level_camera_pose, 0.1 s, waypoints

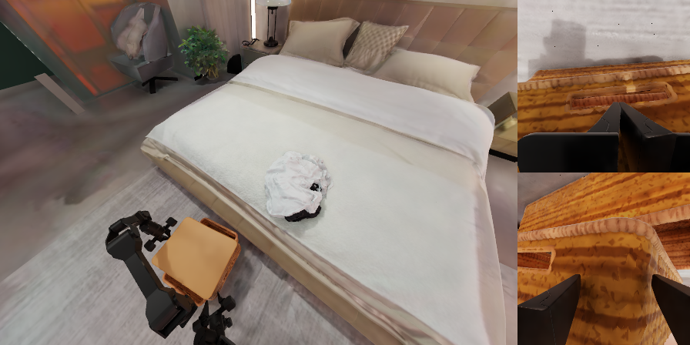R -239 954 -90, -41 57 72, -84 7 -54, 57. L -542 951 187, 26 95 -15, 51 0 86, 0. Camera 1154, -1 82 57, 100 1 0
R440738227459557572416507446057 L365738297526595485551500586000

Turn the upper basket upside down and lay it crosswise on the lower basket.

R439739228458555572416506446056 L366740296528595484551500586000
